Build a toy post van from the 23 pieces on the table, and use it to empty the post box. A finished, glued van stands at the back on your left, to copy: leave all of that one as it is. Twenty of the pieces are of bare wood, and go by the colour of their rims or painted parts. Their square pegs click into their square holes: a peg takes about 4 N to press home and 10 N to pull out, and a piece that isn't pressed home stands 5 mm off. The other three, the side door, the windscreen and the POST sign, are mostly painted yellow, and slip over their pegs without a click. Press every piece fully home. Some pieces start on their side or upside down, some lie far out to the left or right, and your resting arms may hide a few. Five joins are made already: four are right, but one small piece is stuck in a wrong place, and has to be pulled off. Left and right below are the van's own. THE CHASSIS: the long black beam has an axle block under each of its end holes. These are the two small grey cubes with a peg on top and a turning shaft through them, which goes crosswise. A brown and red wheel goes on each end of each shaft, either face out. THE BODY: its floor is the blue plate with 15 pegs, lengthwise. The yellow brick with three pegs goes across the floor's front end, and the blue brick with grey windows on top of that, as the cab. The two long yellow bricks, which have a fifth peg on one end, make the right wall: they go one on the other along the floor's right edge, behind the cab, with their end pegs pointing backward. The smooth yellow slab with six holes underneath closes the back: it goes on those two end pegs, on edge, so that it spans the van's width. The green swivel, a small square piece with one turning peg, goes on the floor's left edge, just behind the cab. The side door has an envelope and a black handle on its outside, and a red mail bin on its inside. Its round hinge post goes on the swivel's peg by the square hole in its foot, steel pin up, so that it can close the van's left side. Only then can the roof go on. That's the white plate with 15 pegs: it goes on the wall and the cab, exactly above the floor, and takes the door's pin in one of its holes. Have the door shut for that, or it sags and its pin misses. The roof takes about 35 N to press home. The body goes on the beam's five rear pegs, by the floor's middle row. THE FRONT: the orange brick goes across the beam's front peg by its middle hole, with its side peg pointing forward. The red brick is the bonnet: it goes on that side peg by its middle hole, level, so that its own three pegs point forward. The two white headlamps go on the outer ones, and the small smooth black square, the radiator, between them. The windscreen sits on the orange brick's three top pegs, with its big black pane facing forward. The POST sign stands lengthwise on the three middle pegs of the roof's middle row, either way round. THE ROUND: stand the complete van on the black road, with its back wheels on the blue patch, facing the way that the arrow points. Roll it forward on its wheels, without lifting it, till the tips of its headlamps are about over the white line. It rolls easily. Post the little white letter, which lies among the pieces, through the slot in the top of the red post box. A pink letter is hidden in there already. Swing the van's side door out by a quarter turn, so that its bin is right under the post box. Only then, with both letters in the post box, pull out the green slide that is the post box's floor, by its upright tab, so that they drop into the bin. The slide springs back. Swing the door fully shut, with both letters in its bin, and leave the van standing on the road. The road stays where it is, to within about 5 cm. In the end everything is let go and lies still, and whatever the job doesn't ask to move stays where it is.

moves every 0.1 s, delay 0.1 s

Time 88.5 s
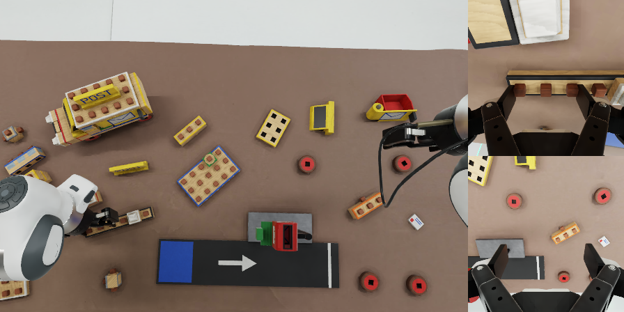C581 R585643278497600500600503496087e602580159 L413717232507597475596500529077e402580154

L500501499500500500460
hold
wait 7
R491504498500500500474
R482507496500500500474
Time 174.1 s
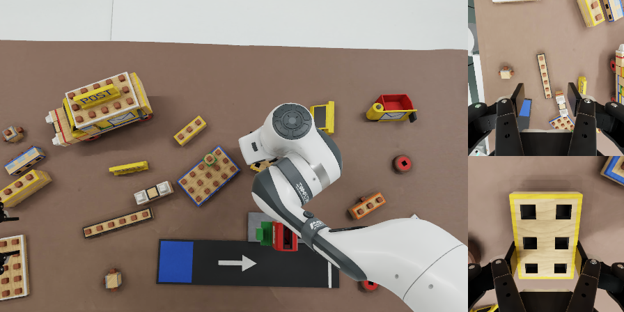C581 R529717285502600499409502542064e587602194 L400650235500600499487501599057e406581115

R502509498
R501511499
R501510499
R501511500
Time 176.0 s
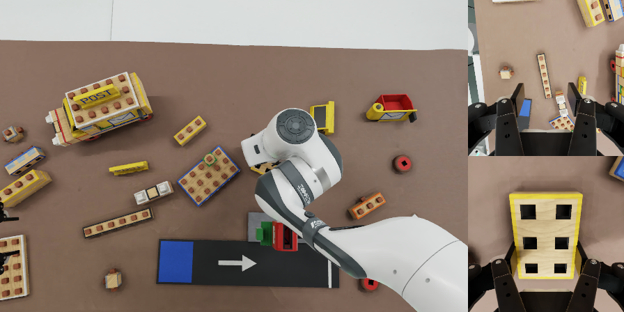C581 R530721285500600500410500543064e588602195 L400650235500600499487501599057e406581115

hold
hold
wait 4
R499501499500499500523
R499501499500499500523
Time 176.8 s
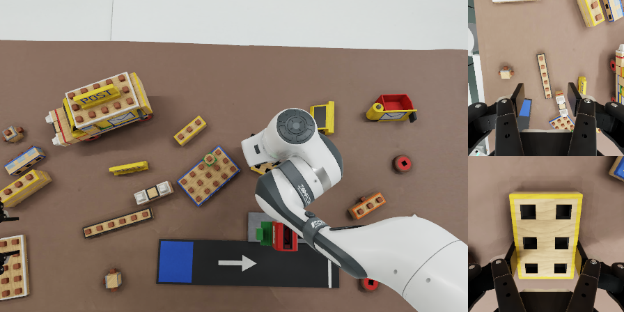C581 R530721285500600500410500543064e588602195 L400650235500600499487501599057e406581115

R499501499500499500523
R500500499500499500518
R500498502500499500505
R501497503
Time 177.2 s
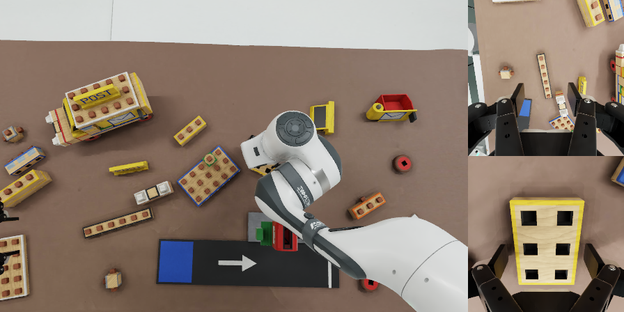C581 R530722284500600500410500543087e588602195 L400650235500600499487501599057e406581115

R501496503
R501496503
R500496503
R500497502
R500498501
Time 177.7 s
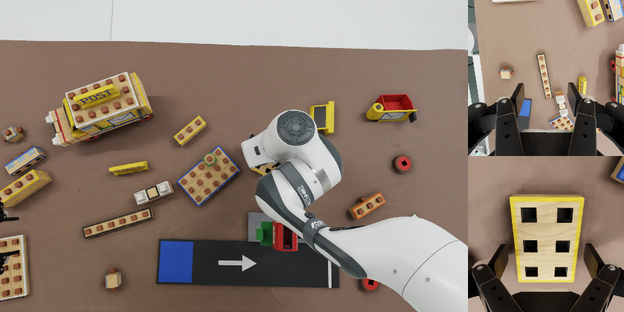C581 R530722285499600500409499542087e588602195 L400650235500600499487501599057e406581115

hold
hold
hold
hold
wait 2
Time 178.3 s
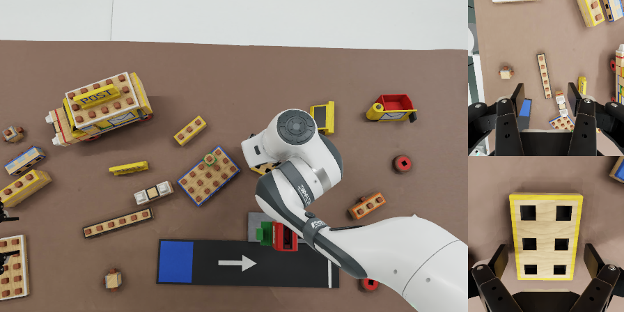C581 R530721285500600500409500542087e588602195 L400650235500600499487501599057e406581115

hold
hold
R500491500
R500481500
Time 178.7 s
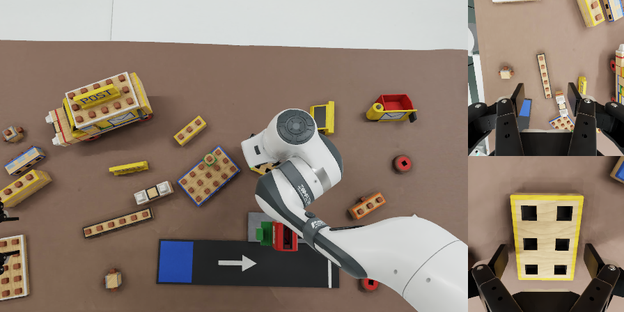C581 R530721285500600500409500542087e588602195 L400650235500600499487501599057e406581115

R504468498499503499500
R509457496498507499500
R516458492495514497460
R520464488493520496460
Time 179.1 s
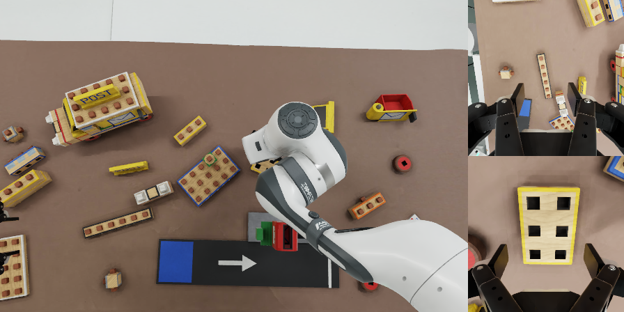C581 R532712285502600498411503545086e589600193 L400650235500600499487501599057e406581115

R522474487492524495460
R522483487492526495473
R522490489492527494488
R521492489492527493500
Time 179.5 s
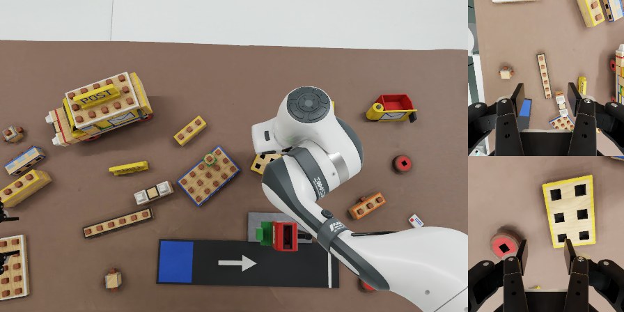C581 R539705282508599490422512561044e590597190 L400650235500600499487501599057e406581115

R520493490493526492500
R517495491493526492500
R515497492493526491500
R513499493494526491500
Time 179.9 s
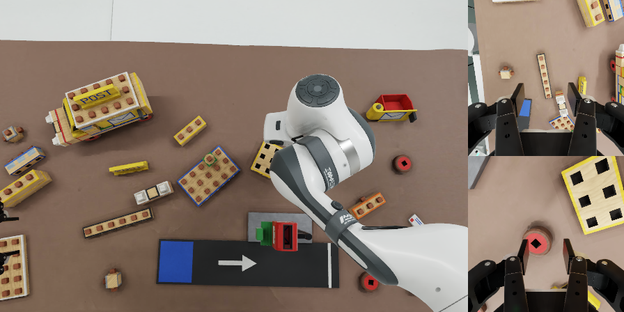C581 R548702279514597480440524576043e591598191 L400650235500600499487501599057e406581115

R511502494494526490500
R510503494494526489500
R510504494495525488500
R510504495495525488500
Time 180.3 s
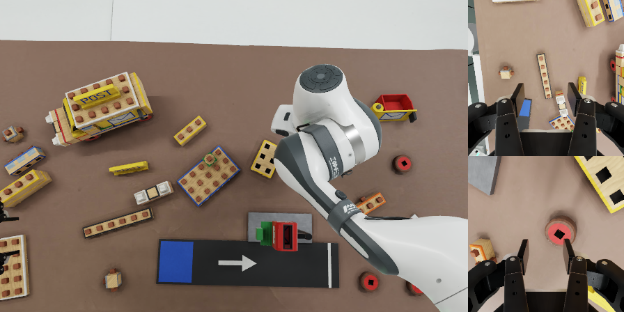C581 R556700275520593469467536587043e590600193 L400650235500600499487501599057e406581115

R510504496496525487500
R511504496496524486500
R511504496496524486500
R511504496497523485500
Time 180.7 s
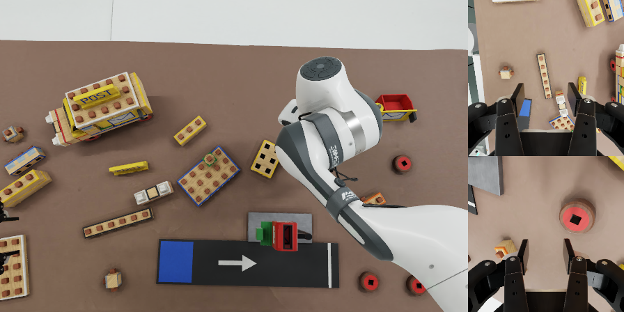C581 R562700273525588459493544590043e589603196 L400650235500600499487501599057e406581115

R511505497497523484500
R511505497498523483500
R511506497498522482500
R512506497499521482500
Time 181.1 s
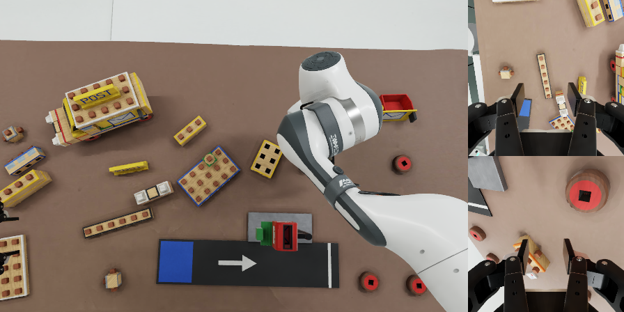C581 R568700271530581450520546587043e587608199 L400650235500600499487501599057e406581115

R513507497499521481500
R514507497499520480500
R514507497499519480500
R515508498500519479500
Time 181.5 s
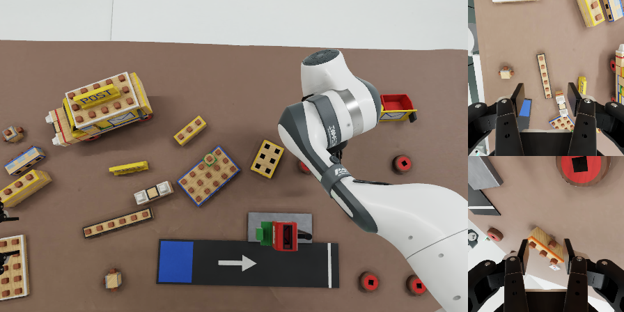C581 R573701268533575443542543580043e586612202 L400650235500600499487501599057e406581115

R516510498501518478500
R517511497501517477500
R518512497501516477500
R518513497501515476500
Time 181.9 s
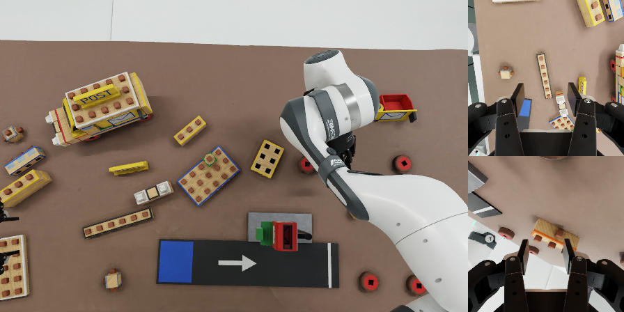C581 R579702266536567435564533570043e585617206 L400650235500600499487501599057e406581115

R520515497501514475500
R521517496502514474500
R521519494502512476500
R520518493502510478500
